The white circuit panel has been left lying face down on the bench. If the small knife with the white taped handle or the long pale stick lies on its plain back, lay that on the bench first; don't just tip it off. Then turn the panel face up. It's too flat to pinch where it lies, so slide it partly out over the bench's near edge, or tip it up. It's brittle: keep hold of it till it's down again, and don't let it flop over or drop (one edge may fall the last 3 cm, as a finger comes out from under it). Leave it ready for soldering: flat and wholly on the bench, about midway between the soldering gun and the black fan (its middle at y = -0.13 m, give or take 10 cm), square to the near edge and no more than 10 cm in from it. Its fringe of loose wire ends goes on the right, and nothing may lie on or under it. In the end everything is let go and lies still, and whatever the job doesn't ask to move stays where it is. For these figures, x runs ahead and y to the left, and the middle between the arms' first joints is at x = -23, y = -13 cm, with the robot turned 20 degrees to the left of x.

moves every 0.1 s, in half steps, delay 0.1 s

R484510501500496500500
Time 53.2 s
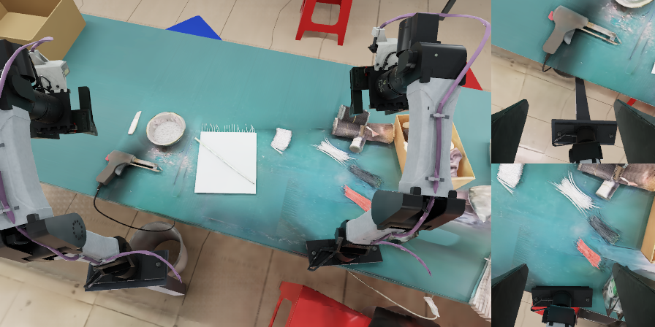C562 R576646364496588547600501507087 L398648351496589546600500509087

R466522503498492498500
R428544504496482498494
R402556503496476496494
R387564498495472494492
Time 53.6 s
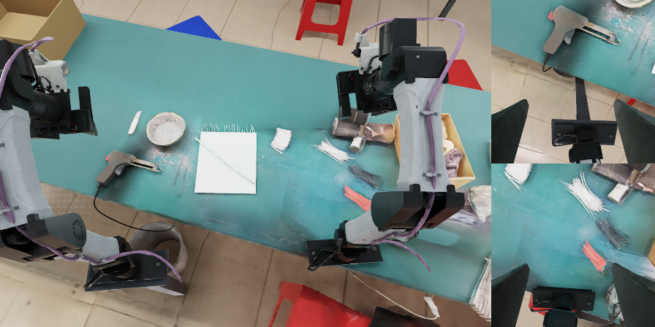C562 R567652366491590544599502516083 L398648351496589546600500509087

R387564496497474494495
R389564498497476494492
R392564499497476494495
R390570504495476494493
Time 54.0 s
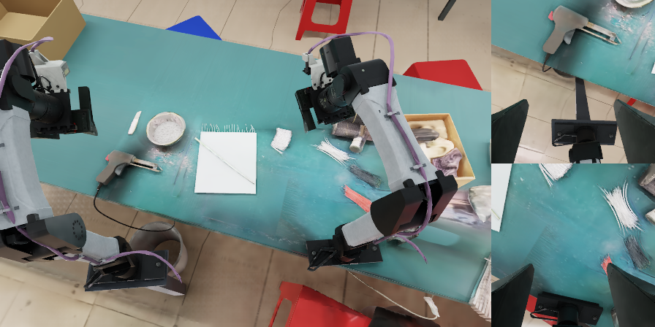C562 R546664366485591539593501536074 L398648351496589546600500509087

R388582506491474493495
R388586504491474493493
R388582504491472493495
R388580504493472493493
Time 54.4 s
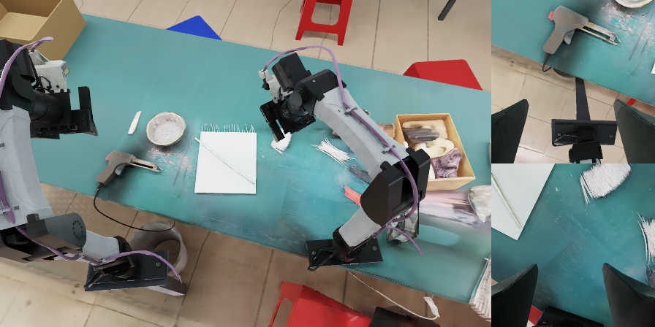C562 R525677367480593532585500552065 L398648351496589546600500509087

R386580508493472493495
R382572510495472494494
R379564517498470496500
R379556519500474500495
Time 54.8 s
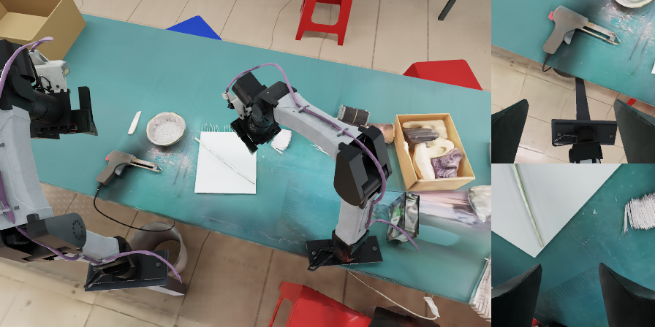C562 R507693366481596522575500566058 L398648351496589546600500509087

R381554518502474502500
R393552515502482502500
R399550515502488504500
R423536513504494504500
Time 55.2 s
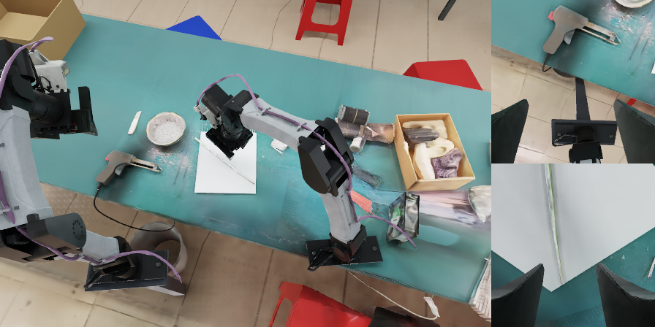C562 R489705368480596518567500574054 L398648351496589546600500509087

R441524513504498504500
R465506509
R475494512505500506500
R483490512505500506500
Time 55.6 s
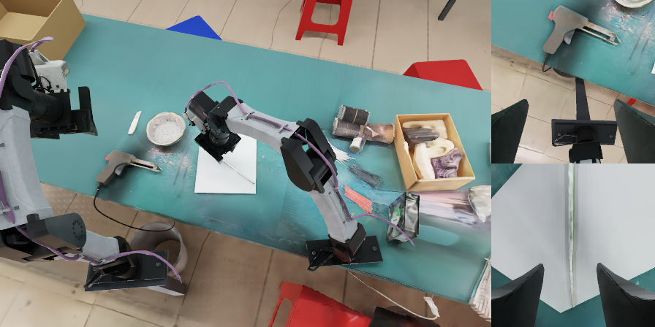C562 R482710368480596517565500576054 L398648351496589546600500509087

R483492512505500506500
R485492509
R485492509
R489494507
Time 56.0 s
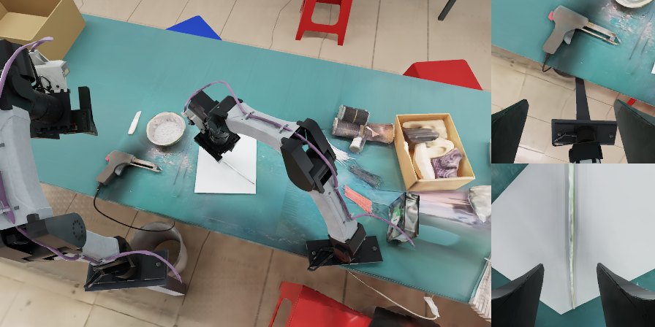C562 R481710369479596518565500576054 L398648351496589546600500509087

R492498503
hold
hold
hold
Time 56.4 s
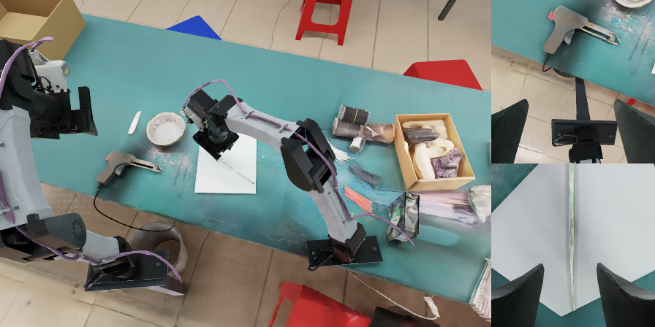C562 R480709370478596519565500576054 L398648351496589546600500509087

hold
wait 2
R502510502500502500487
R502522502500502500487
R508540499498502498485
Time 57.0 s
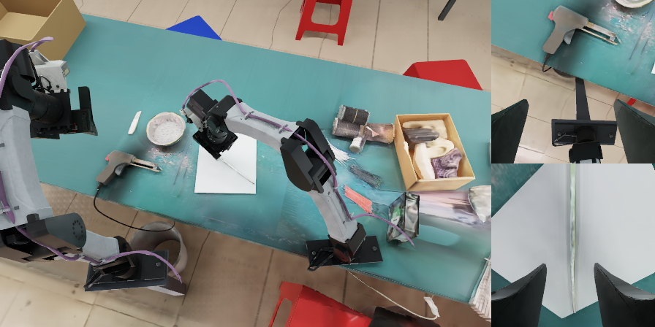C562 R479709370476595520565500576045 L398648351496589546600500509087

R515560493495502494492
R523570486493500491500
R525568486493500491500
R523554486493500493500
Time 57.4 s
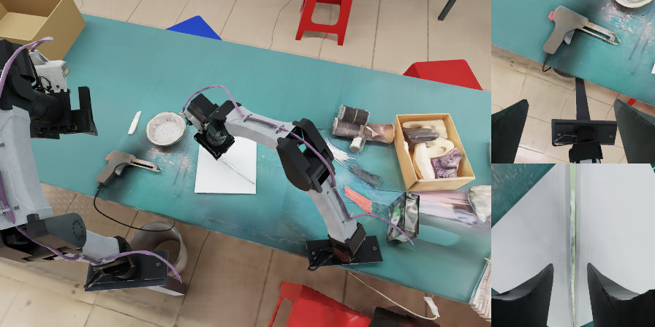C562 R477715371475594521565501576034 L398648351496589546600500509087

R521542488495500492500
R521532488495500492500
R521528488495500492500
R521524488495500492494
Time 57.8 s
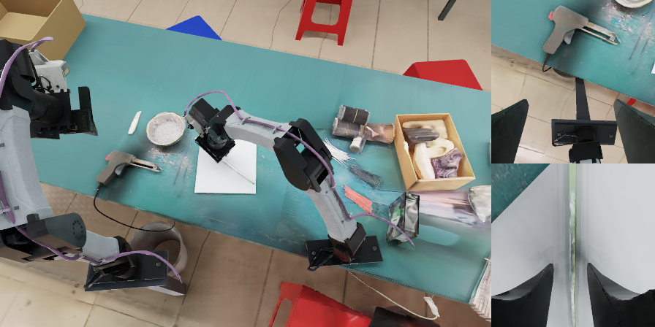C562 R478719371475595521565501576034 L398648351496589546600500509087

R519520488495500492494
R519520488495500492494
R519518490495500492500
R519516490495500494495
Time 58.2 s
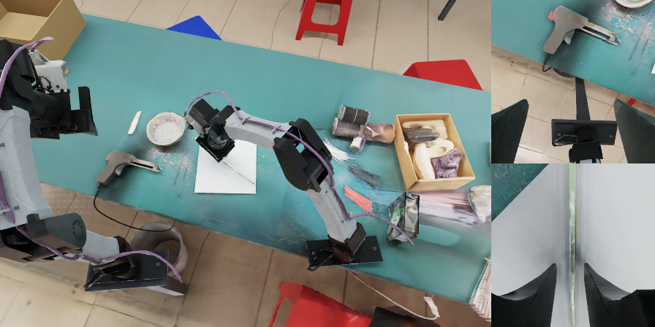C562 R478719371475595521565501576027 L398648351496589546600500509087

R519514490495500494500
R519514490495500494475
R519514490495500494476
R519514490495500494491
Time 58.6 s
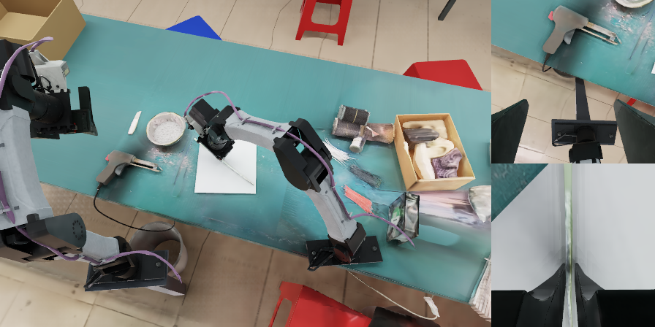C562 R478719371475595521565501576007 L398648351496589546600500509087

R519514490495500494494
R519514490495500494494
R517514488495500494494
R517512488495500494494
R517514488495500494494
R515512489495500494494
R515514489495500494494
R515512489495500494494
R517514488495500494494
R517512488495500494494
R517512488495500494494
R515500491495500494494 L518510502498508504500
R515488489495500494494 L535520505499516510500
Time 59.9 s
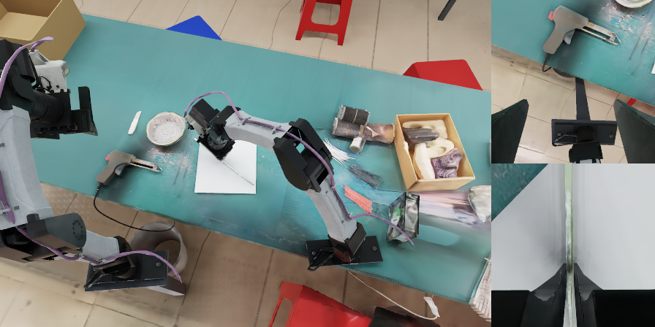C562 R478719371475595521565501576007 L399648351496589546600500509087

R511450493498500496494 L571542508496536520500
R506414499500500500494 L595552506497548530500
R525400538507496507494 L610558498499556538494
R545394574513492515494 L608560493504558544494
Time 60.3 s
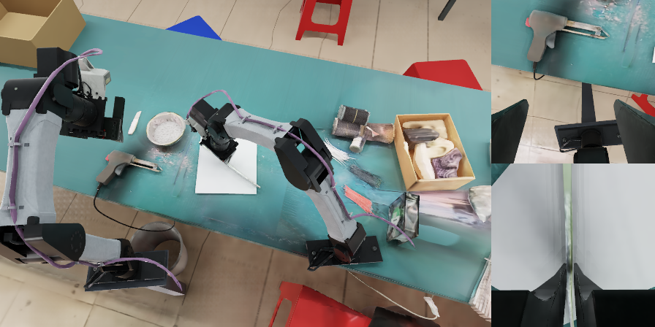C562 R482717368482597515565500576007 L414657353500591542599507485086

R589410599513486515494 L601560479508558545493
R610422615513482515494 L596558472512558547500
R616436610511476513494 L589554460518560547494
R617450598509470511494 L586554454522560546500
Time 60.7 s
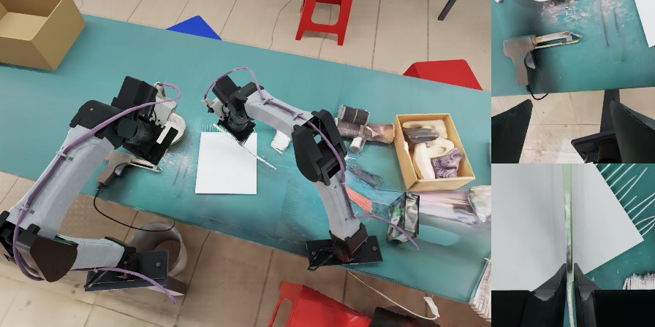C562 R498710382480597516565500576007 L437671349499590544582526450078

R611454597509466511494 L579550441528562544495
R607454603511466513494 L575550435532564541500
R606462609513466511494 L566546426539566539494
R610482607509466509494 L559544421545568534495
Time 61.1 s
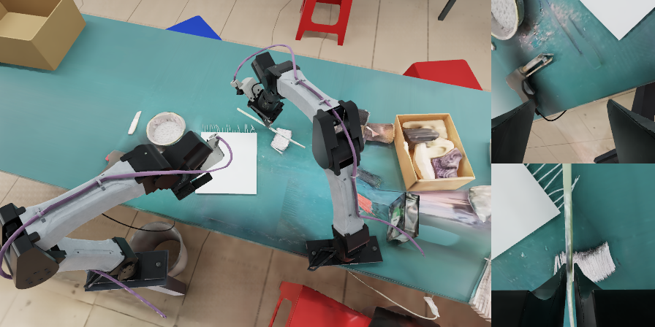C562 R520706398476596515558501582007 L455684337501585553548546426072

R594518590505468508494 L547540414551570530494
R579540581507470507494 L537536413554570525500
R540566549507476507494 L523530414558570517494
R508580525507480507494 L515526416559572511500
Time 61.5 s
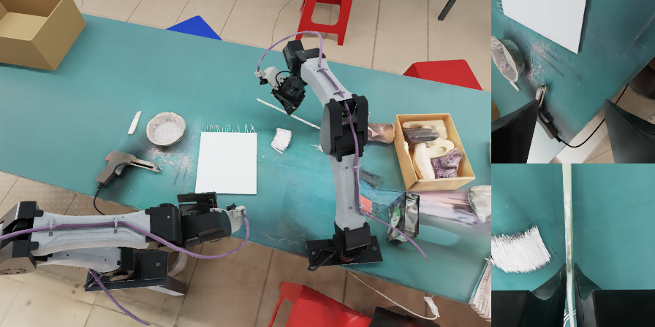C562 R538711412474596513550502587007 L466695318518573566505566425065

R495562508503486506494 L501520424560570503494
R491548493496490504494 L494518426562570497500
R492524497498494504494 L489540445554544493500
R490512499501494506494 L491562463545518492500
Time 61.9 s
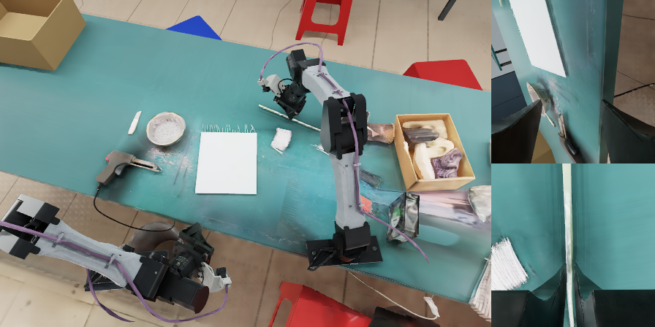C562 R540721414473595514546500589007 L467705301547556568473583451059

R490506499501494506494 L493578487531482489500
R490504499501494506494 L492584503517462484500
R490504499501494506494 L508560499504462474500
R490502499501494506494 L523540490497468466500
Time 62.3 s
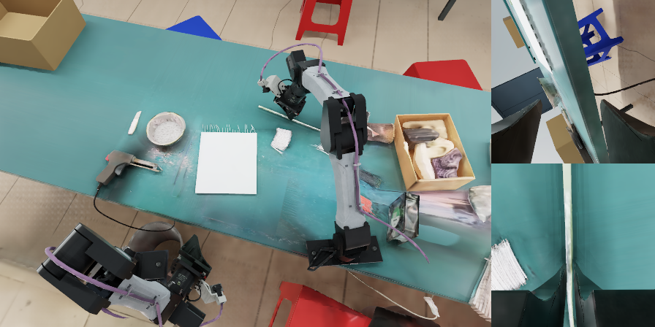C562 R540721414473595514546500589007 L462722299539545580466588466059

R490502499501494506526 L523516492495480468500
R492502499501494506526 L520502496498488476500
R492500499500494504519 L518492498500494482500
R492494501500496504500 L518492500503496486500
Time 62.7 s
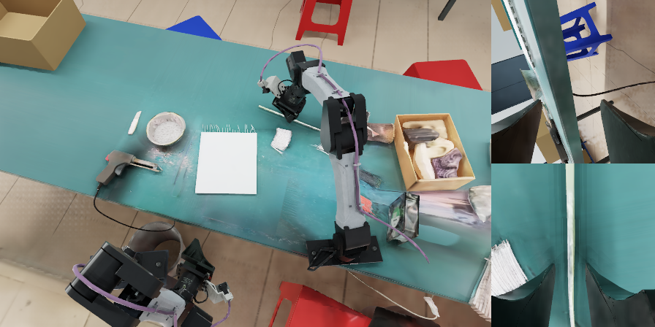C562 R540721413472595513545501589031 L463725298537545582477589462059

R492482503 L518490500503496490500
R494470503 L518490500503498490500
R495446506 L516492499503500492500
R493424515506498503500 L508494499
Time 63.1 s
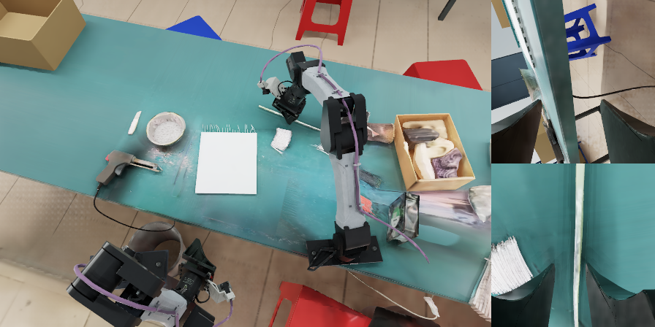C562 R540721411472595510544504590031 L465724298537543582481590461059

R492420521508498503500 L506496499
R492426519508498503500
R493450517508500503500
R493472513506500503500
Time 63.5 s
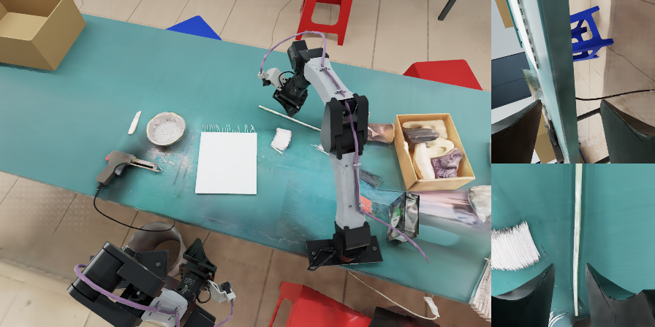C562 R539711412472595511544503590031 L465724298538541583483591463059

R495484506
R495486508
R497486506
R497486508
R497486506
R497488506
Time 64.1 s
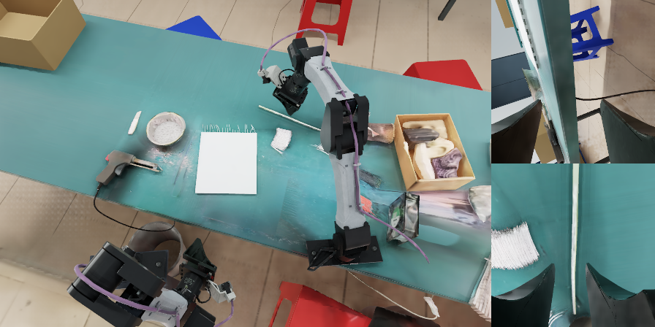C562 R539709413471595512544502590031 L465724298538541583483591463059

R498496502
hold
hold
hold
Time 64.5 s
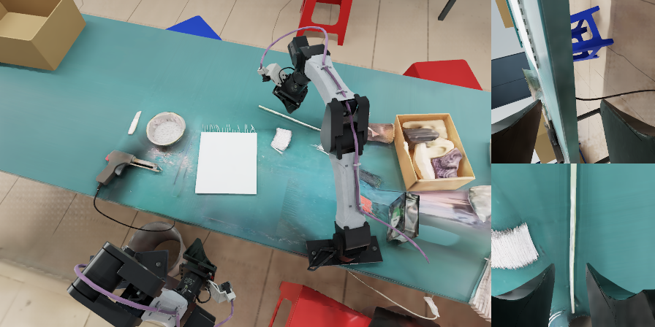C562 R539708414470595513544501590031 L465724298538541583483591463059

R488500499502510502500
R476498498504522502500
R451496490506548503511
R430484482506568505511
R420462481510584505514
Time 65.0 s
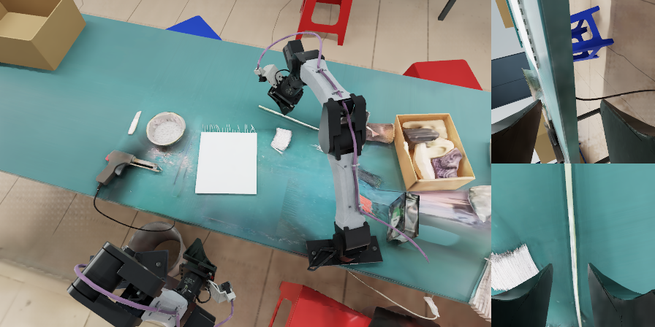C562 R533712415470593519554500584039 L465724298538541583482591463059

R422450483515596507508
R429454486515602507510
R437462487513606507506
R439470491515606507508
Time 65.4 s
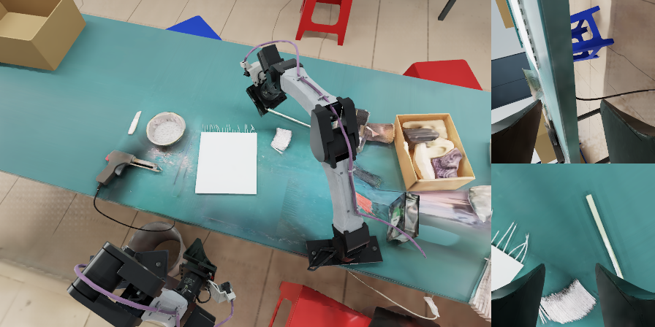C562 R516709413476591535582499558053 L465723298538541583482591463059

R437474495517606507506
R436486504518594504511
R433502512518582504508
R459528512512558499500
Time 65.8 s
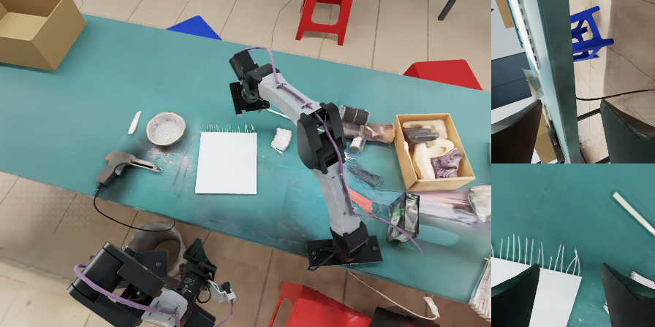C562 R501706410490588547598501518065 L465723298538541583482591463059

R483540510508538495500
R503524512508524495500
R511504515510518495500
R514494517510514495500
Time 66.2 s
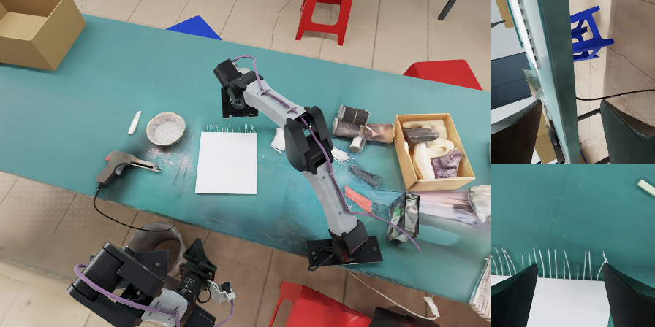C562 R495711409498588548600501503067 L465723298538541583482591463059

R515496515508510495500
R513496515508508495500
R513496513508508495500
R511496511506506495500
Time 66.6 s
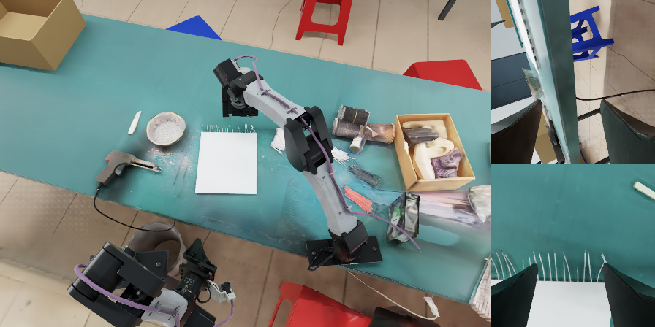C562 R496711410499587550600501500067 L465723298538541583482591463059

R509498507504504496500
R504500504
hold
hold
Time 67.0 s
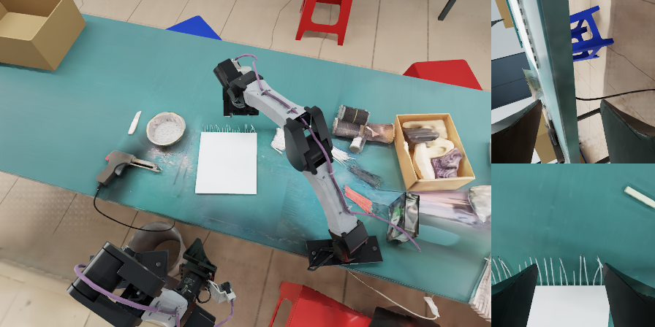C562 R497711411502586551600499498067 L465724298538541583482591463059

hold
hold
hold
hold
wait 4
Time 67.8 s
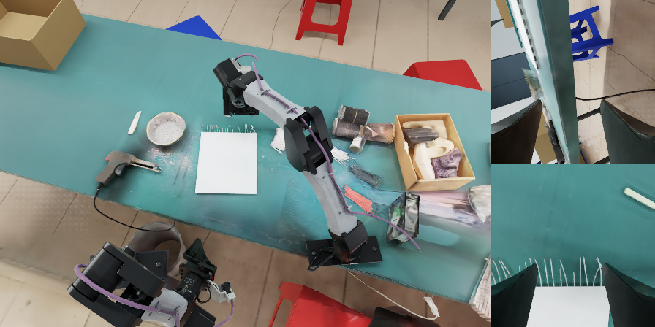C562 R497711411502586552600499498067 L465724298538541583482591463059

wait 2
R505510508
R509522515
R509544515
R511560515
R514560503
R517562488492498495500
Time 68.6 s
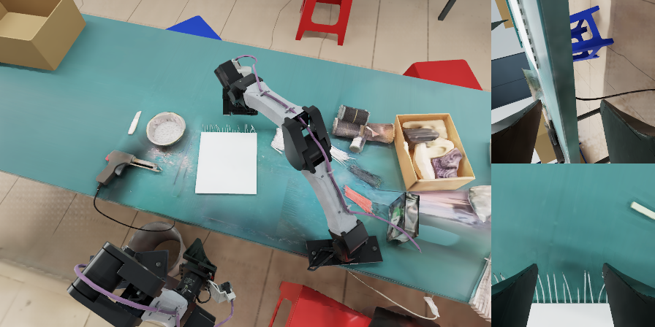C562 R496715415501584555600501497067 L465724298538541583482591463059

R515546483492498495500
R513530483494498497500
R511518483494498499500
R510514481494498499500
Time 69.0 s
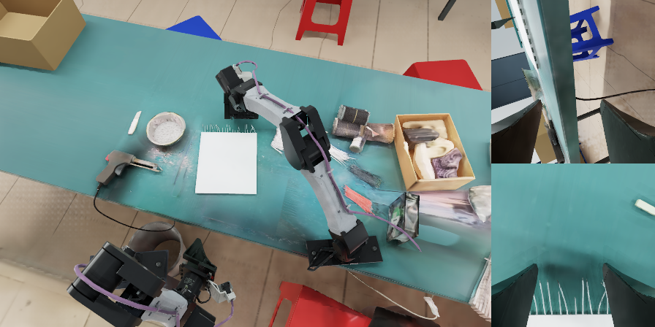C562 R497720414502585553600500497067 L465724298538541583482591463059

R508506475
R505500467
R506498451
R509498437
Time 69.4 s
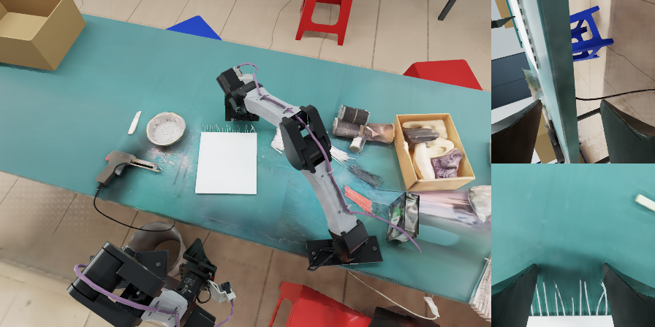C562 R498721413502585553600500497067 L465724298538541583482591463059

R504498427
R499496424
R498496426
R498496428
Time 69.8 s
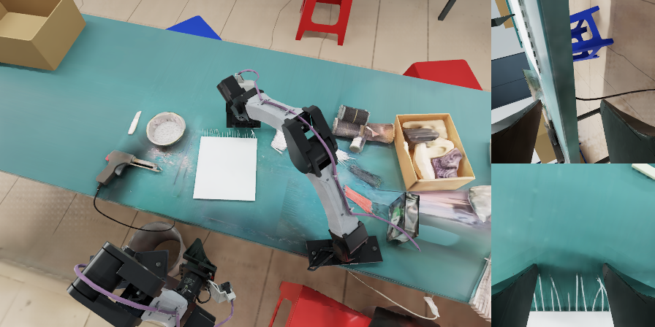C562 R499721405502585553600499496067 L465724298538541583482591463059

R499496440
R500496450
R501496464
R503494470
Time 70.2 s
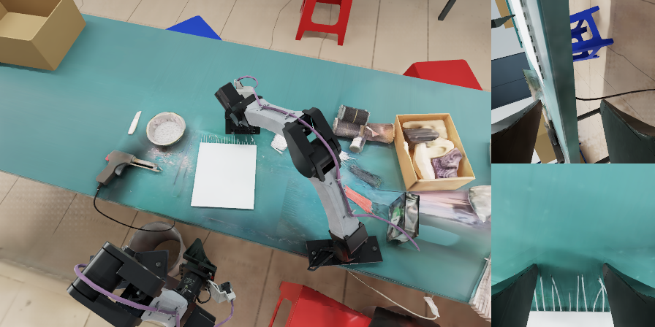C562 R498721400502585552600499496067 L465724298538541583482591463059

R504494474
R504494474
R502494476
R502494476
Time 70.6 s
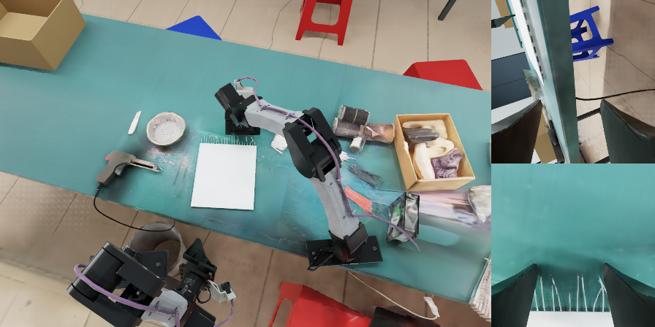C562 R498721399503585552600499496067 L465724298538541583482591463059

R500494480
R500494482
R499494486
R499494494
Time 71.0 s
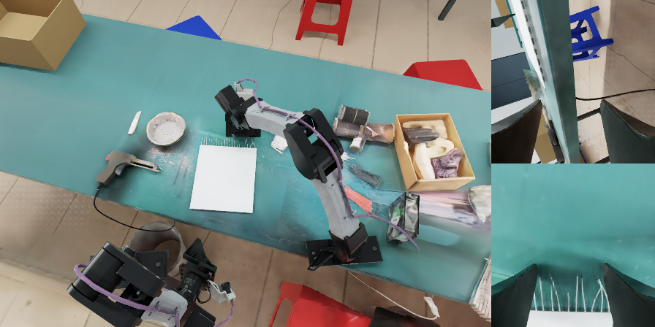C562 R499721397503586552600499496067 L465724298538541583482591463059

R500494498
R498494500
R498494500
R498496502
R498496502
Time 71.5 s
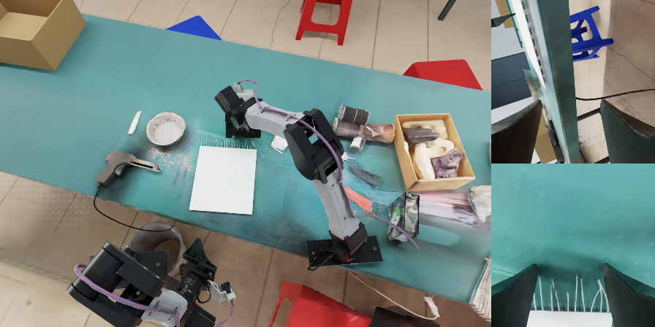C562 R499721396503586551600499497067 L465724298538541583482591463059

R498496502
R498496502
R500496504
R500496504
R500496504
R500496504
R500498504
R500498504
R500498504
R500498504
R501498492502506500500
R504498482502510500500
R508498457502518500500
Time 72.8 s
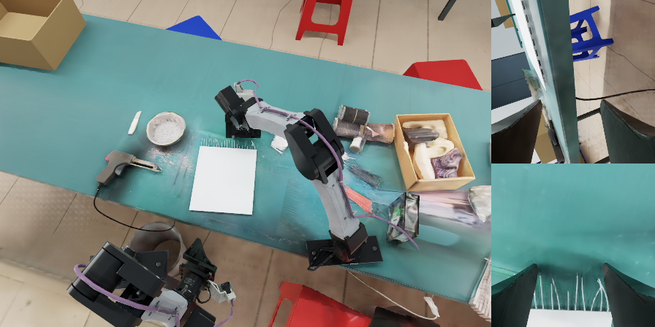C562 R499721395502586551600499497067 L465724298538541583482591463059

R511500437502526500500
R512504425502528498500
R514504425502530498500
R514504429504530500500 L508502499500490500500
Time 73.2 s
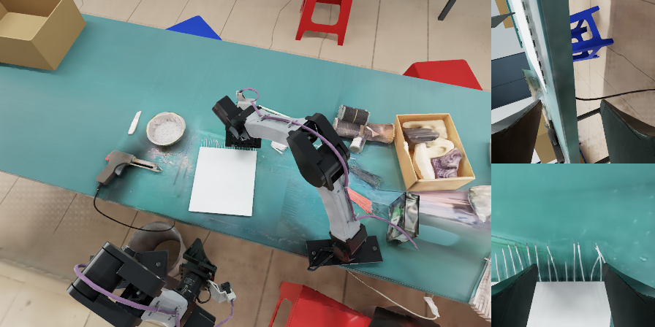C562 R499720384506587550599499490067 L465724298538541583482591463059

R514504429504530500500 L518502500500482500500
R512506435504526500500 L529504510498476498500
R511508443504524498500 L528510524498476498500
R511508463504520498500 L517510537500484502500
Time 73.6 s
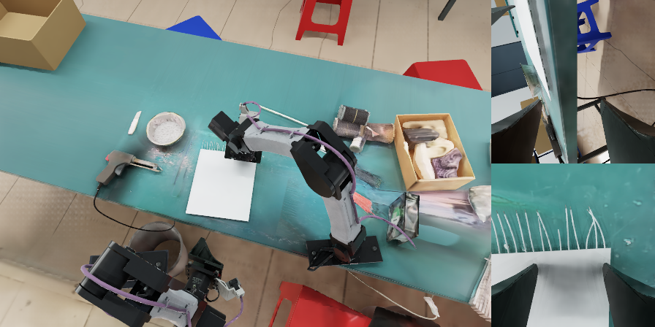C562 R500719372511587549598499480067 L469723299531542586488591460059

R510506477504518498500 L511510539503494508500
R512502495504514498500 L505504532505502512500
R514496505504510498500 L492500529508504517500
R523462510504508496500 L488496519510504517500
